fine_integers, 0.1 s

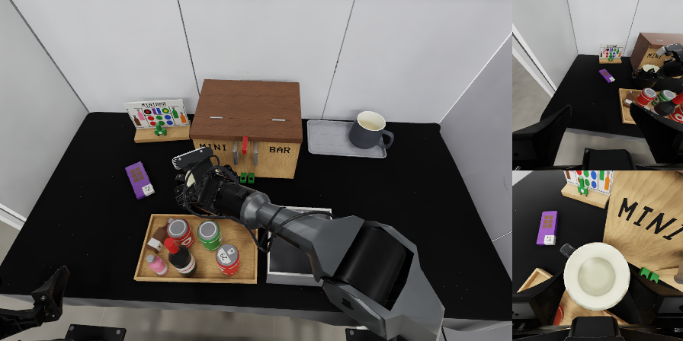R 363 87 82, 56 31 -77, 49 -87 0, 89. L 109 319 198, 84 7 -53, 10 -99 2, 99. Camera 21 -49 638, 57 1 -82, 2 -100 0
36325,8726,8187,-27122,-7107,-9815,8919,10864,31864,19830,-27176,-1532,-15077,9860

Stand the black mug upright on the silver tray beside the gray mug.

36218,9065,9626,-26812,-7232,-10137,7856,10869,31863,19835,-27176,-1536,-15081,9860
